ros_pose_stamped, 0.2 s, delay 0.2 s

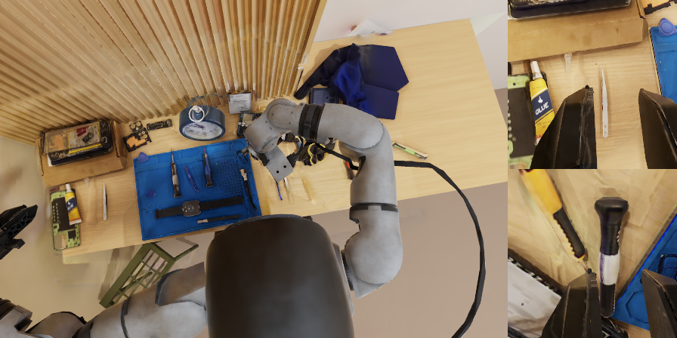R 246 -24 55, 1 -1 -100, -46 89 -1, 21. L 176 447 204, 65 -19 -74, -13 -98 15, 20. Camera 105 17 704, 16 -3 -99, -16 -99 0
right_pose: {position: {x: 0.2459, y: -0.0241, z: 0.0550}, orientation: {x: -0.238, y: 0.971, z: -0.005, w: 0.002}}
right_gripper: {position: 0.0213}
left_pose: {position: {x: 0.1755, y: 0.4470, z: 0.2040}, orientation: {x: 0.931, y: -0.033, z: 0.352, w: 0.090}}
left_gripper: {position: 0.0204}

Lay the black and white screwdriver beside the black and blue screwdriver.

right_pose: {position: {x: 0.2435, y: -0.0259, z: 0.0359}, orientation: {x: -0.233, y: 0.972, z: -0.005, w: 0.003}}
right_gripper: {position: 0.0201}
left_pose: {position: {x: 0.1755, y: 0.4470, z: 0.2040}, orientation: {x: 0.931, y: -0.033, z: 0.352, w: 0.091}}
left_gripper: {position: 0.0201}
